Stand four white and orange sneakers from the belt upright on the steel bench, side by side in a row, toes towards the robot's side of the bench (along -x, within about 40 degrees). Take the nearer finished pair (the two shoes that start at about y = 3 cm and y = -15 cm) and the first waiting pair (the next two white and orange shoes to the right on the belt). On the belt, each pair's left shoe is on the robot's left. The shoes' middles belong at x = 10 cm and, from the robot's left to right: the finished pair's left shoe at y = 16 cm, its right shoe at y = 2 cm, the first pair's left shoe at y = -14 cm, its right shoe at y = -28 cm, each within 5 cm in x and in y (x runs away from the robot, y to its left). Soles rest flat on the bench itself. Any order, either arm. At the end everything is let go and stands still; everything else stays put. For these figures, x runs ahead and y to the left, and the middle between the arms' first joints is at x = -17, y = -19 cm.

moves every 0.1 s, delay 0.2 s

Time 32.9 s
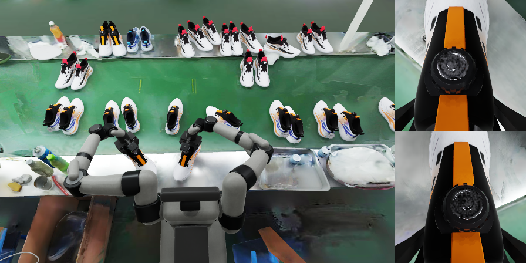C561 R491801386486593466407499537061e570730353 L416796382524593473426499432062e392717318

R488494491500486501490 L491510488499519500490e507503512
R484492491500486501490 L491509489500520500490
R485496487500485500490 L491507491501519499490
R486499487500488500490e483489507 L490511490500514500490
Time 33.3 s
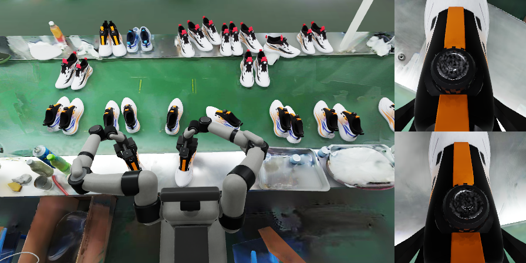C561 R487801381494593463401500517061e564728356 L412800376516592466410499456062e394720321

R489503488500492500490e485485506 L491513491499508500490
R489499493501496501490 L493513491499506500490e504500506
R489496496501497501490 L494510494500505500490e504497505
R492498495500497501490 L496504497501504499490
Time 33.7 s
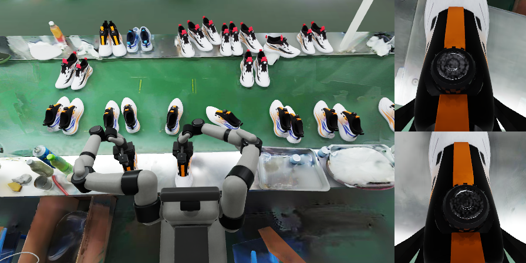C561 R483803375500593462400501502061e559727358 L408804372510592463404499473062e395723323

R495499496e492490503 L499500501
R497501499e492489502 L499503500
R498500502 L501506499
R496498503 L501506500
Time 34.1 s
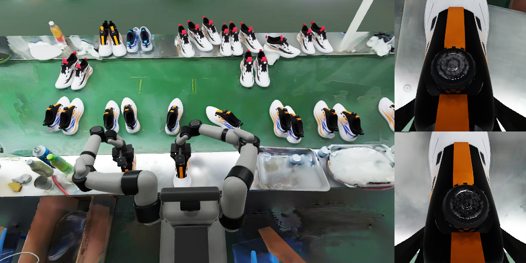C561 R481804373501592462400500498061e556725359 L407807371508593463403499477062e395723324

R497500501 L502505500e503499504
R498502502 L502504500e503499504
R499503502e495496501 L500503501
R498502501e495494501 L500503501
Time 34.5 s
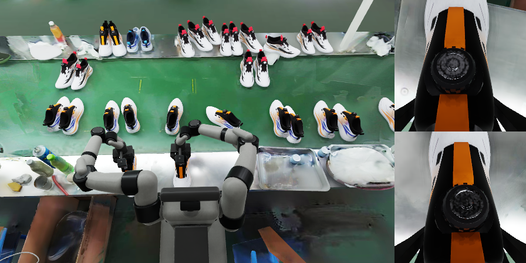C561 R481805373501593462400500498061e555724359 L407809370508593463403500477062e395724324

hold
hold
hold
hold
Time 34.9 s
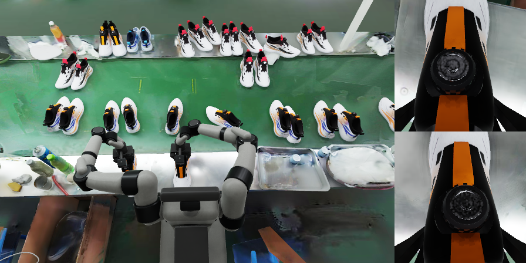C561 R481806374501593463400500498061e554723360 L407809371508593463403500477062e396724325

R499499500500500500530 L500501500499500500529
R499499500500500500530 L500501500499500500529
R499499500500500500525 L501500499500500500524
R499499500500501500506 L500500498500501500506
hold
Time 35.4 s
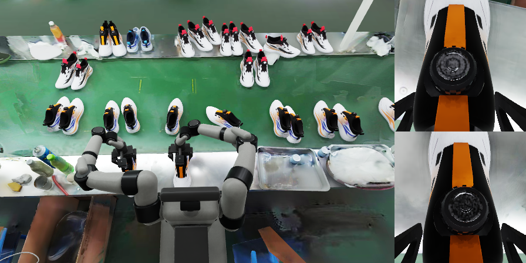C561 R481806374501593463400500498086e554723360 L407810371508593463403500477086e396725325

hold
hold
R499487500 L500488500
R499475500 L500477500
R501463502500504500500 L499466501
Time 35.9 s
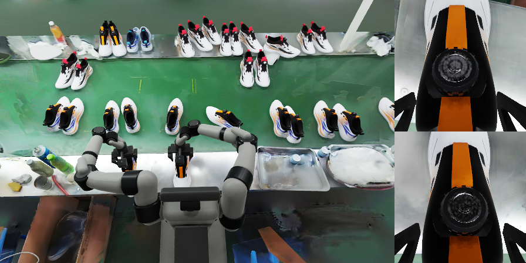C561 R480806373500593462400500498088e554722360 L407810371508593463402500478088e396724325

R505459506501509500500 L497461502500499501500
R512465513501514500500 L502462508500493501500
R516473517500517500500 L506464516500487501500
R518483518500518500500e516480489 L509473519499482501500e511476505
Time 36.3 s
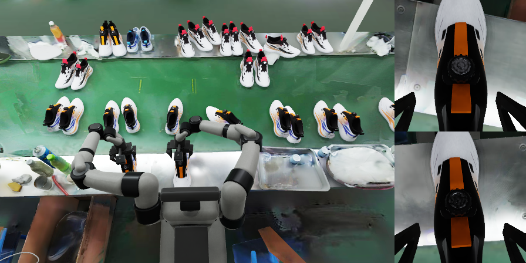C561 R481793374496592462400499507088e558715358 L408798371510592462403501476088e397715325

R516486516500516501500e514483489 L511482519498481501500e510481505
R518489515500516500500 L515486521499481500500
R520491515500517500500 L515489521499481500500
R521493515500518500500 L512493517497481500500
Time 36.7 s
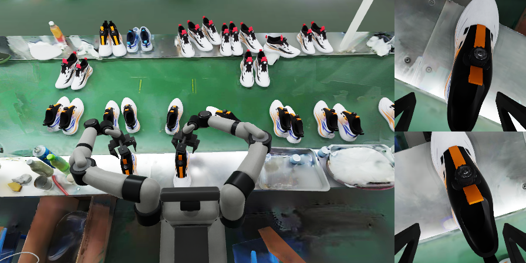C561 R487786381487592464405499531088e564708354 L412788378519591464412499452088e400707326

R521494515500518501500 L514496517497481499500
R521497515500518501500 L515498518498481499500
R522498516500518501500 L516499518498481499500
R521498515499517501500 L518499518498481498500e506494505
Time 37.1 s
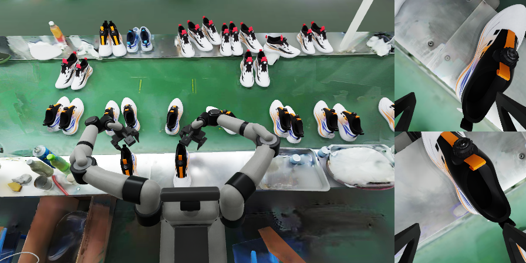C561 R495784388478592468416498554088e570704349 L416785386529590468429498429088e401705326

R520498515499517501500 L518500519498481498500e507494505
R520499517500518500500 L516501521499481499500
R522501517500518500500 L515500521499481498500
R522501517500518501500 L516503517498481498500
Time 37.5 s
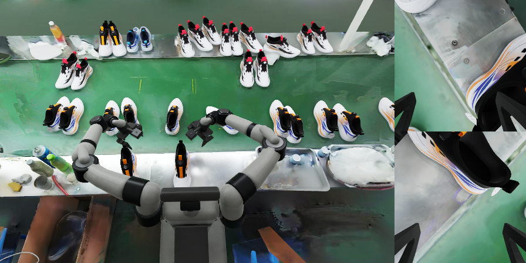C561 R502784394469592474432498573088e575703346 L422786394538589476452497412088e403704327

R522502518500519501500 L517505517498481498500
R523503518500519500500 L517505518499481498500
R522503517499518501500 L517505518499481498500
R522504517499518501500 L517506517499481498500
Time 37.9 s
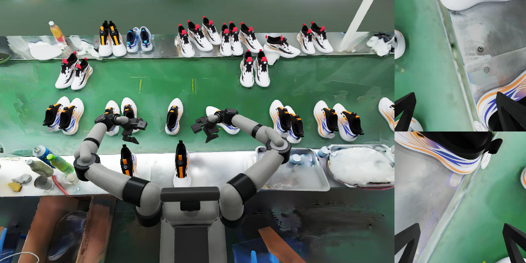C561 R510784402463592484452497588088e578702343 L428787403546588487479497402088e404703328

R523505518500519501500 L518506517499482498500
R521504519500519501500 L518506517499482498500
R521503519500519501500 L517506516499481499500
R521503520500518501500 L517507516499481499500
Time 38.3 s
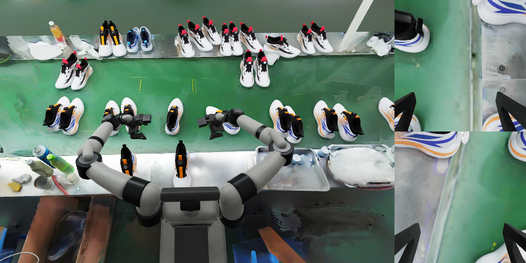C561 R518786409460591493476497597088e580702341 L433789411550587501507497400088e405704330

R521503519500518501500e506508498 L518507516499482498500
R521504520500519501500e506509499 L518507516499482498500
R520506517500519501500 L519506517499481498500
R519506517500518501500 L519506517499481498500
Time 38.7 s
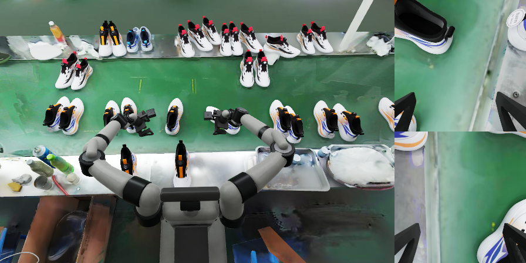C561 R526787417459591504502496600088e581704341 L438791419549586515535496406088e407705333

R519504519500518501500 L519506516500482498500
R519503520501518501500 L519507515500482498500e504514510
R518505519500518501500 L519508515499481498500e505516512
R516506519500518501500 L519509515499481498500
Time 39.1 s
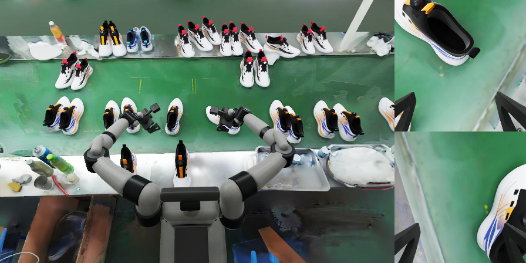C561 R535789425461591516529495596088e582707341 L444793428544585530560497420088e409708338

R516506519500518501500 L519510514499481499500
R515505519500517502500 L517508516499481499500
R516506519500517502500 L516507516499481498500
R517506520500517501500 L518507517499482498500
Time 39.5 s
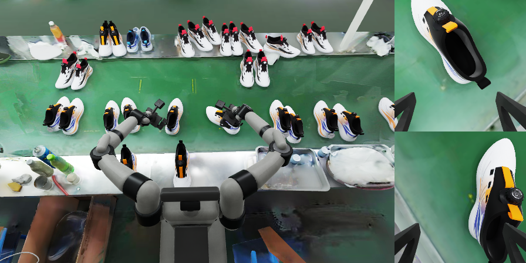C561 R543791433466590526552495585088e581710344 L451795435535584542580496440088e412714343

R515506518500515501500 L517508515499484499500
R509505514500510501500 L515506510499489499500
R507504511500506501500 L512505507499494499500
R507503511500504501500 L509504507499497500500
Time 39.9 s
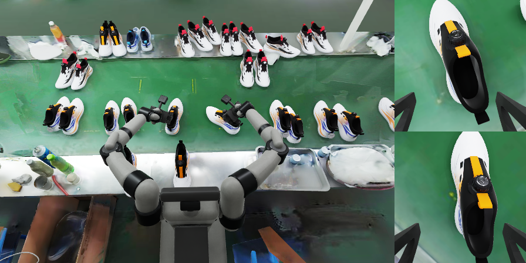C561 R550793441472590534570495572088e578714347 L457797443525583550592495462088e418720348

R507502510 L508504507499498500500
R506502508 L508503505499498500500
R503502506500501501500 L506502504
R502501506 L504502503
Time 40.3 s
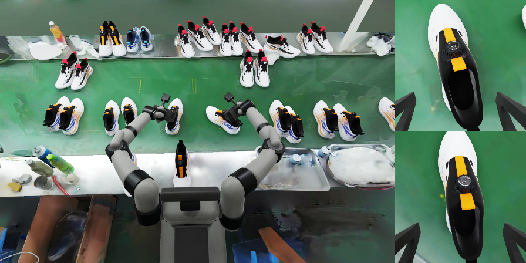C561 R553794445475590535574494567088e576715349 L460798446523583551594494466088e422722351

R501501506 L504502502499499500500
R502501505500501501500 L504502502
R502501505 L503503502499498500500e509494504
R502501505 L503502503e509493504
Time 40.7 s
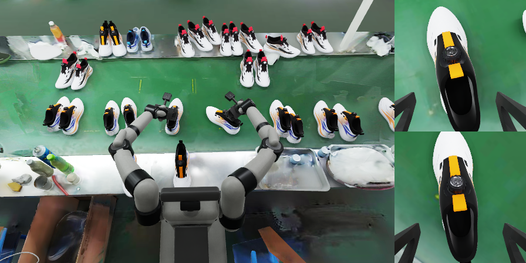C561 R555795447475590536575494566088e575716350 L462798448522583551595494468088e425723353

R501500503 L503499502
R498500501 L504496502
R498500501 L502498501
R498500501
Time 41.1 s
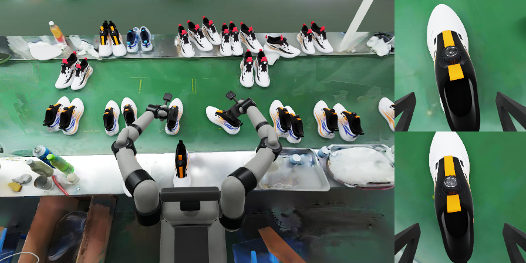C561 R556795448475590536575495566088e574717351 L462800449521584551595495470088e427722354

R498500501
hold
R498499501
hold
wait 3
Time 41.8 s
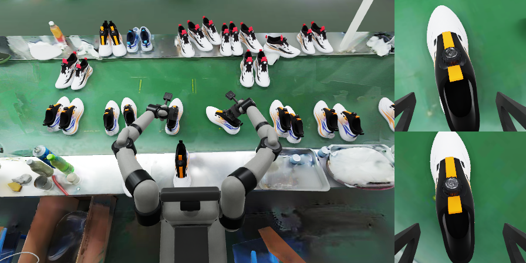C561 R555795448475590536575495566088e574717351 L462799449521583551595495470088e427722354

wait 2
R498510500 L501508502502499500500
R496519501 L502517504504497500500
R495528500 L502525504504496500500
R495529501 L501529503503496501500
R496526502 L500525505503497501500
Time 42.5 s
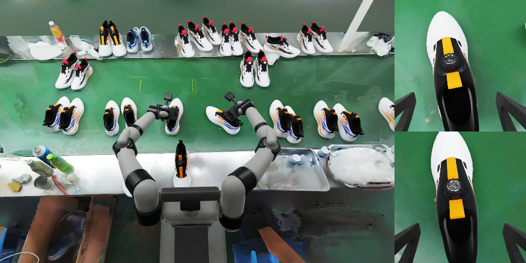C561 R554800448474590535575496566088e573720352 L464802451521581555596495472088e428724355

R496521502 L502519505
R497517502 L502516503e512505503
R499509502 L502509502e509500502
R500507502 L502508500
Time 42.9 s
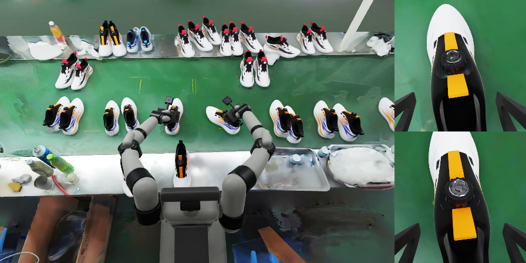C561 R552809449474590535575496566088e570725354 L463811453518579558597496475088e432730356

R500507502 L502506502
R500509501 L501508502
R500508501 L501507502
R501506501 L501507501
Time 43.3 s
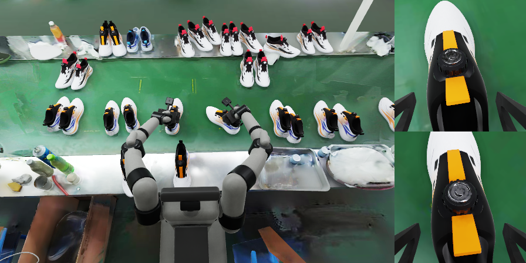C561 R552813449474590535575496566088e568727355 L464814453518579558597496475088e435731357

R500504501 L501506501
R499505501 L500506501
R500506501 L500506501
R500504501 L501505500
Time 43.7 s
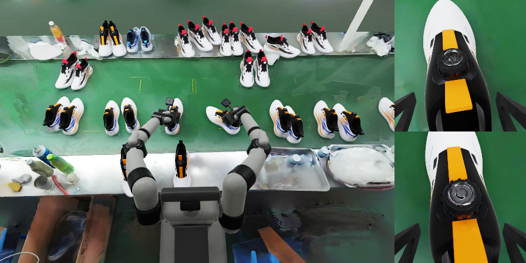C561 R551815449474590535575496566088e567729356 L464816454518579558597496475088e436732357

R500502500 L501503500e505498501
Le504497501
hold
hold
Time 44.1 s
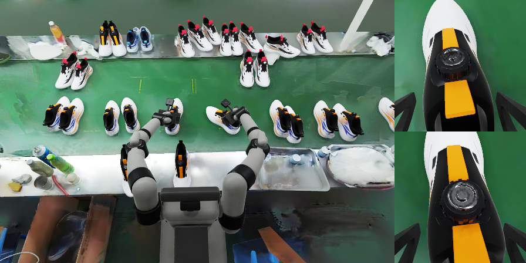C561 R551817449474590535575496566088e567730356 L464817454518579558597496475088e438732358

hold
hold
hold
R501500500500500500460 L500501499500500500460
R501500500500500500460 L500501499500500500460
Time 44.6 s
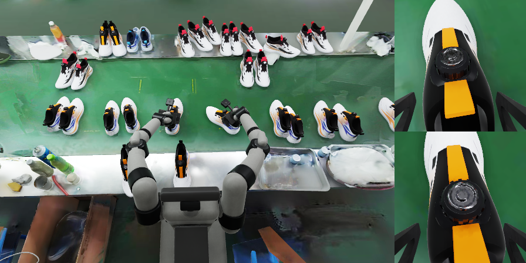C561 R551817450474590535575496566088e567730356 L464817454518579558597496475088e438732358

R500500500500500500460 L500501499500500500460
R500500500500500500460 L499501499500500500460
R500499500500500500460 L499501499500500500460
R500500500500500500460 L500501499500500500460
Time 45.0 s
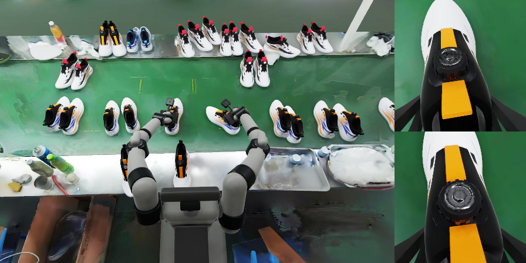C561 R552817450474590535575495566061e567730356 L464817454518579558597496475062e438732358

R500491499500499500490 L499489498
R499481499500498500490 L498477496
R495474493500492500490 L489467492
R494468491501487500490 L480461488
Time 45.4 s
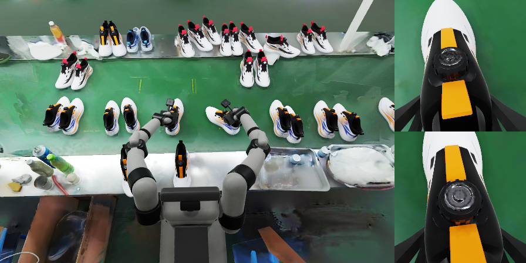C561 R551816449474590535574496567061e568729355 L465816453520580557597495474062e436731357

R494471489501485501490 L474465484
R496477489501485501490 L474469483
R498485492501489500490 L482479489
R497485491501488499490 L483478488501501502490e487475488
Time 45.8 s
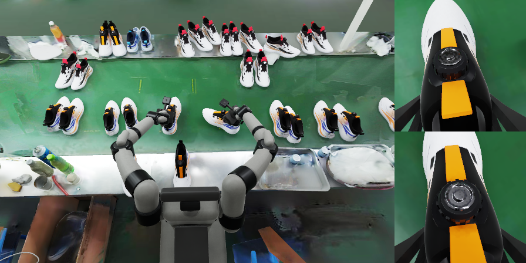C561 R548807444468590529562497579061e573723352 L460803447520579558596494474062e425722352

R493483488501484499490 L482476483501503501490e485469484
R494485492501487500490 L488476490502503500490
R496485493501488500490 L485473495503508500490
R495485488500486499490 L488476486502516500490
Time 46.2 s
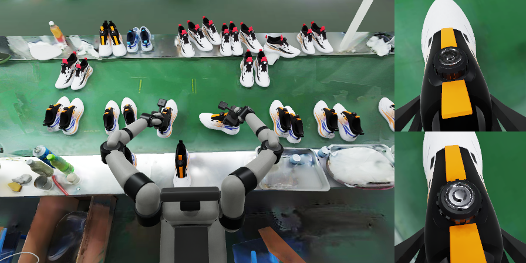C561 R546804439463590523546496589061e576719349 L454797439520580556596496472062e418713346

R494485487500486499490 L485479483501519501490
R494486491501487500490 L482481487501518502490
R495488491501488500490 L486481488501518501490
R496490489501489499490 L490481487501519500490
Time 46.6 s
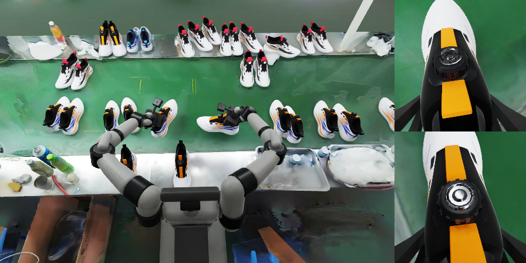C561 R544800435459590516530496595061e578716347 L450790434533579551587495451062e413705340

R495491489500489499490 L489482488502519500490
R494490490500489499490 L488483487502519501490
R494491489501488500490 L489484486501519501490
R493491488501488500490 L489483487501519501490
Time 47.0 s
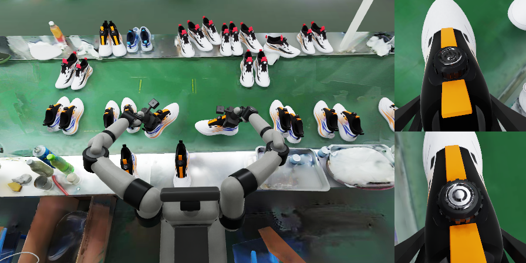C561 R542797430457590510515496599061e580714345 L446784428546579540570495429062e410700334

R494494487500488499490 L488483487502519500490
R494494486500487499490 L485484487502518500490
R493493486500486500490 L485486486501518501490
R493494485500486500490 L487488485501518501490
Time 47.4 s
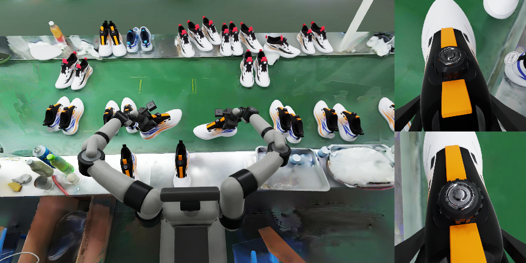C561 R539796425456590503498496600061e581712344 L444779421556579525546495411062e409697330

R493495485500486499490 L488487485502518500490
R492496484500486499490 L488488484501518500490
R492496485501486499490e504501497 L487489484501518501490
R493496485500486499490 L490489485502519500490
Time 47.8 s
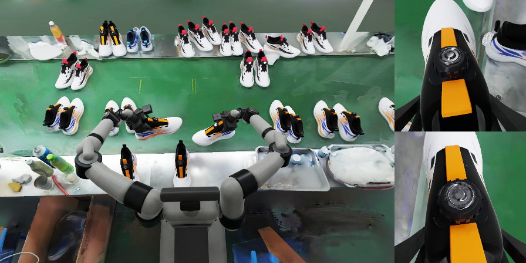C561 R536795419456590494479496598061e582712343 L440775413561579508519495402062e407696328

R493497485500486500490 L491490484501519500490
R493499484500486500490 L490492483501518500490
R492499484500486500490 L491494482501518500490e493506497
R493501483499486500490 L492496481501518500490e493507497
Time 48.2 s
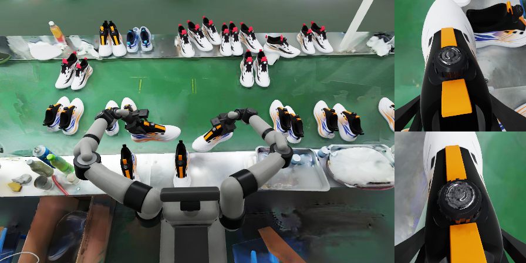C561 R533794413458590487460495591061e582712343 L436771405561579490491495401062e406696327

R493501483499486500490 L494499479501518500490
R492501483500486499490 L497502478500519500490
R492501483500486499490 L498502480500519500490
R491502482499485500490 L499503482501519500490
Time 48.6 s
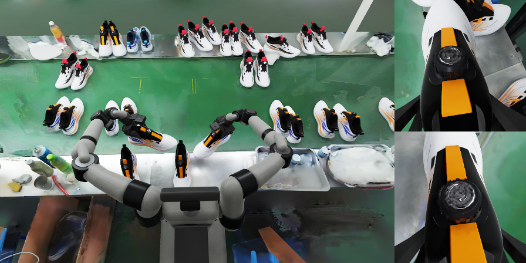C561 R531794408461590479444495582061e582712343 L434771396556579474464495407062e405698326

R491502483499485500490 L499506483501519500490
R491502483500486500490 L502508483501519499490
R490502483500486500490 L504510484500519499490
R491503482499485499490 L504512484500519500490
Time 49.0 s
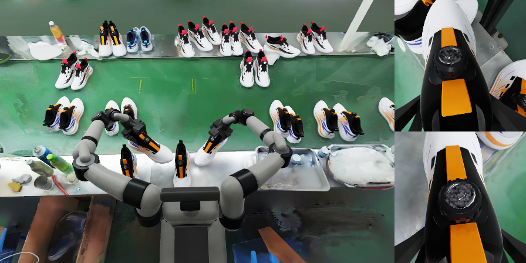C561 R528795401466590472429495570061e582713343 L433772388547579460439496421062e404701328

R491503482499485499490 L505513487501519500490
R490503482500485500490 L506513487501519500490e519498518
R491503483500486500490 L507514488500520500490
R492503483499486499490 L509511494501520499490
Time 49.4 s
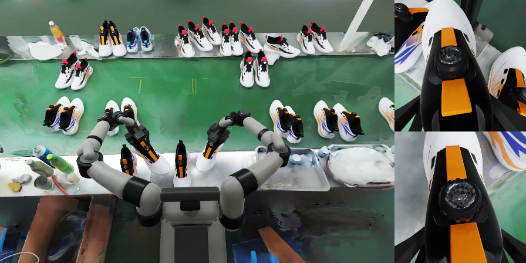C561 R525796395472590467417495555061e581714344 L434779380534578448420495441062e406704332

R492503483499485499490 L512510496502519499490
R490503482500485500490 L509514492501520500490
R490504482500485500490 L508517492500520500490
R492504483499485500490 L507520492500519500490
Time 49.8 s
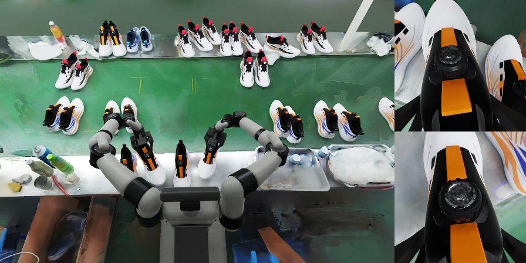C561 R523797389480590462408495538061e580715346 L437784376518579441406495466062e415704340

R492505482499486499490 L507523492500520500490
R491506481500487499490 L507524493499519499490
R491507481500490499490 L508523496500513499490e517513514
R492507485500494500490 L507521497500507499490e514509510
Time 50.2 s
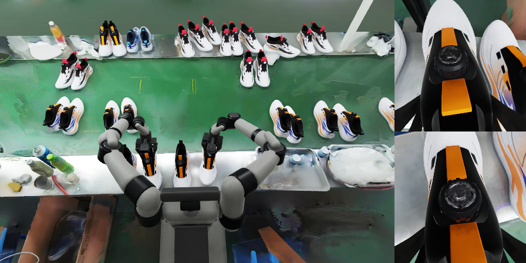C561 R520799382487590458402495520061e578717347 L438792372499579438400495494062e420709345

R494507488500496500490 L504516498500504500490
R495506491 L504513499500503499490
R495504492500498500490 L504511500500502499490
R496503494 L503508499e507503504
